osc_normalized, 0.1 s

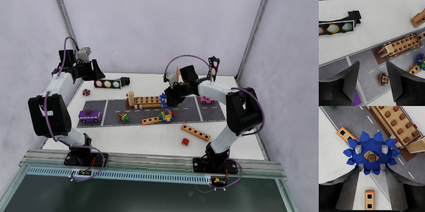R 284 -90 148, 38 67 -63, 87 -50 0, 48. L 355 290 255, 84 -38 -39, -30 -92 26, 51. Camera -459 -83 819, 72 5 -69, 6 -100 -1

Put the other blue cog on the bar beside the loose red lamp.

[-0.021, -0.047, -0.030, -0.073, 0.043, -0.007, 0.93, -0.055, 0.058, -0.016, 0.076, 0.033, 0.013, -0.17]
